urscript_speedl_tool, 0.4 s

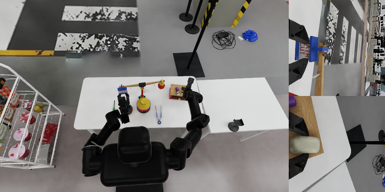R 437 1278 806, 26 71 65, 93 0 -37, 38. L -167 1090 627, -17 32 93, 99 2 17, 30. Camera 1395, 1 87 49, 100 -1 0

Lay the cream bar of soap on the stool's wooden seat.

speedl(in_tool([-0.013, 0.002, 0.012, 0.00, 0.00, 0.00]), a=5) # right
rq_move(255) # right
speedl(in_tool([0.000, 0.000, 0.000, 0.00, 0.00, 0.00]), a=5) # left
rq_move(160) # left
